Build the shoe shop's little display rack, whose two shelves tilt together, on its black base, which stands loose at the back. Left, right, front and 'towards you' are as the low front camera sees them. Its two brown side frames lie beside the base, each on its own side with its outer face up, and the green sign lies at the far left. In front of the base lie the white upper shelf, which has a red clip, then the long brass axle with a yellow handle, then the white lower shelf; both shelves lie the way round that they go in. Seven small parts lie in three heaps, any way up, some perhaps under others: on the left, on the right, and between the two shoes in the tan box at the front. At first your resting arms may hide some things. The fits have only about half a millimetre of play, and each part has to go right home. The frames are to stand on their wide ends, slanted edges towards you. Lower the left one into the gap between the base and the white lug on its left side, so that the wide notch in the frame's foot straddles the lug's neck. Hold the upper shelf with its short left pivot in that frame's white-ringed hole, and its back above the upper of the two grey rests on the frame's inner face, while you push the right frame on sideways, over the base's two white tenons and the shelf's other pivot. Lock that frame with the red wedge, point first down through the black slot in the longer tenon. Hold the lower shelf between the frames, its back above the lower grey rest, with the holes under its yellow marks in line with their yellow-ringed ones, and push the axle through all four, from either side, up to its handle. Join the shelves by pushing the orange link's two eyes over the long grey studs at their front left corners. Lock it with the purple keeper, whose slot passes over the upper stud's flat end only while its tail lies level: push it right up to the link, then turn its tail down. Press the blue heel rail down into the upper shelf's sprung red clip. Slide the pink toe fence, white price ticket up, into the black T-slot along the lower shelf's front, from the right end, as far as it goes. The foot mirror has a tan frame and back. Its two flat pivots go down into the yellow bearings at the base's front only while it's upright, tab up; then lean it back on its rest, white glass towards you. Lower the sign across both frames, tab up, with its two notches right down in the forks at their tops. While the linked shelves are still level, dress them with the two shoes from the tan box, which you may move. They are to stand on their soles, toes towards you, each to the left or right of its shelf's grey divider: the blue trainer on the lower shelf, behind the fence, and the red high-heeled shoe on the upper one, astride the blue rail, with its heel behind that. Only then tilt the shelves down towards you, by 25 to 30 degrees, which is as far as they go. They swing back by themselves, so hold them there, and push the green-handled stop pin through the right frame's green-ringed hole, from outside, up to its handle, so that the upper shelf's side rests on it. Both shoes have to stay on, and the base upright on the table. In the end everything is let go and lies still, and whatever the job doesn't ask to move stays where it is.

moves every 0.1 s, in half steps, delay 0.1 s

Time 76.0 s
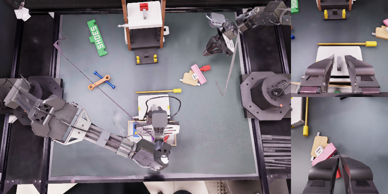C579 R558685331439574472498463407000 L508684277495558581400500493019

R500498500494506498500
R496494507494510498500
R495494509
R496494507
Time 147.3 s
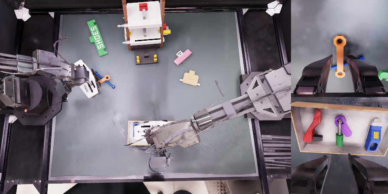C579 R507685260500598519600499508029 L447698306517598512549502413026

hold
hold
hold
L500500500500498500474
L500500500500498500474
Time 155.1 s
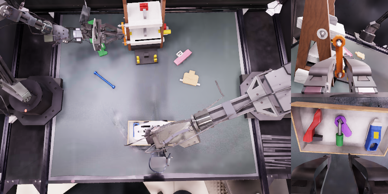C579 R507685260500598519600499508029 L477673349599508508490537592012

L504504499
hold
hold
hold
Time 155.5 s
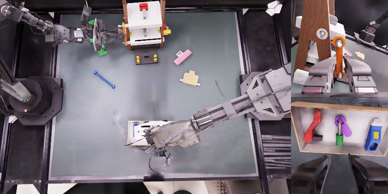C579 R507685260500598519600499508029 L478673349599507507490538592012

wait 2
R500506500
R500512500
R502530501
R504544501
R504540501
R506544502
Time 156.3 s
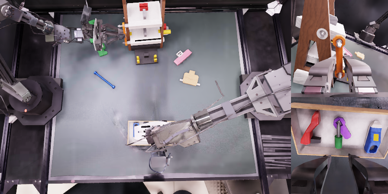C579 R507687259498598518600500508029 L478673349599507507490538592012

R506544500
R506544502
R506538502
R504536501
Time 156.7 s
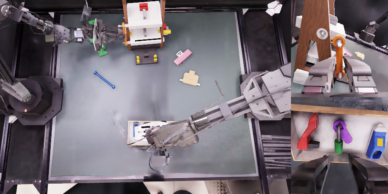C579 R507692259498598518600501508029 L478673349599507507490538592012

R503534503
R503534503
R505532504
R505530504
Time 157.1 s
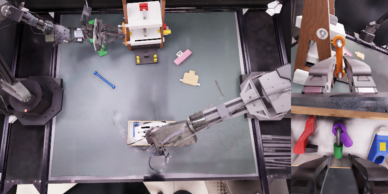C579 R507695259498598518600501509029 L478673349599507507490538592012

R506526502
R505524504
R505520504
R505518504
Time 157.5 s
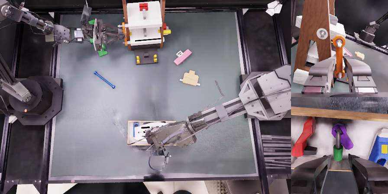C579 R507696259498598518600501509029 L478673349599507507490538592012

R505518504
R505518504
R504512501
R504508501
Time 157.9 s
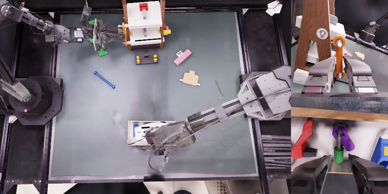C579 R507698259499598519600500508029 L478673349599507507490538592012

R501504503
hold
hold
hold
R500500500500500500471
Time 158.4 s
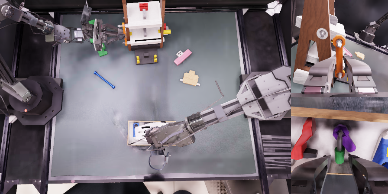C579 R507699260499598519600499508029 L478673349599507507490538592012

R500500500500500500471
R500500500500500500485
R500500500500500500485
R500500500500500500485
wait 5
R500490500 L500500500500500500514
R500482500 L501498503500500500511
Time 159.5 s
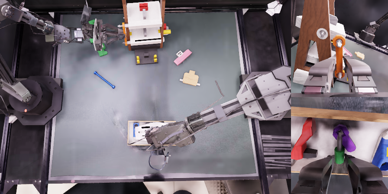C579 R507699260499598519600499508016 L478673349599507507490538592013

R500458500 L500500500500500500508
R496434499
R496414507500492506490 L498498506
R496404513501484511490 L499498504
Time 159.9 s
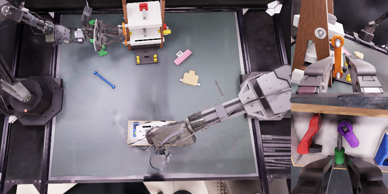C579 R509695261502598520600496508016 L478674348600508506491538592022

R504420544506466519490 L499498504
R519442570513450523490
R525478589518440529490
R528502598520434530490
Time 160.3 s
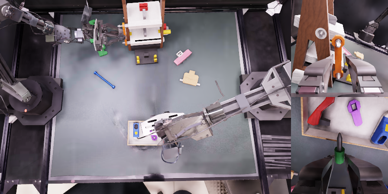C579 R511684269487596524595505530016 L478673348599507507491538592022

R527530589518438527490 L491498501
R524548580517444525490 L483498501
R517554550511462516490 L462496494501500503500
R510552527508476509490 L446494486
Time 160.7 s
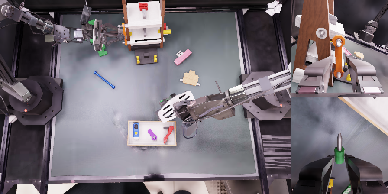C579 R515690284464590526578513561016 L477674348599508507491538592022

R502540507503488505490 L433486461506502515500
R502540501 L426482437506506525500
R504530499 L427480410509510537500
R504520501 L426482399509510543500
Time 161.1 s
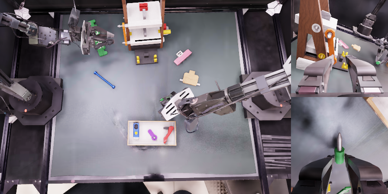C579 R515697286459588524573516567016 L466671341598517505489534593022

R504512501 L433484393510510546500
R504510501 L436488396510510546500
R506510502 L445490399511510548500
R504508501 L452490399513512549500
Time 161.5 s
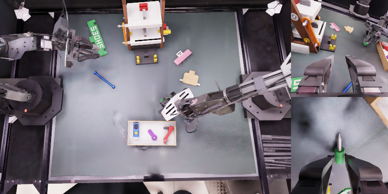C579 R515698286459588524572515567016 L454666323591542501487526596022

R504508501 L460490404515512549500
R502506501 L464492412516512547500
L474488421516514546500
L483480433518514542500
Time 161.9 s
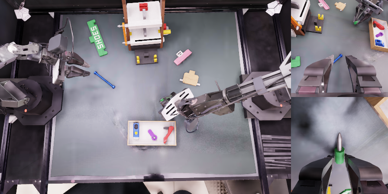C579 R515698286459588524572515567016 L447664305575566497487519597022

L492476442518512540500
L498474444519512538500
L507474443520514541500
L514472439519516544500
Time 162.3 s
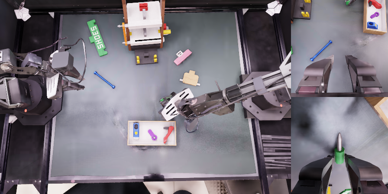C579 R515698286459588524572515567016 L444661292556583497490511599022

L519476449516514539500
L519480462514508532500
L517486482509502518500
L515494492504502506500
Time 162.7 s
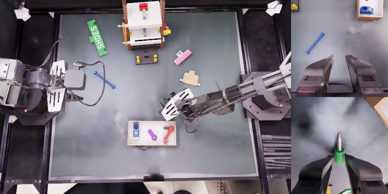C579 R515698286459588524572515567016 L445657282535594500497502600022

L515496501
L514496503
L514496503
L514496503
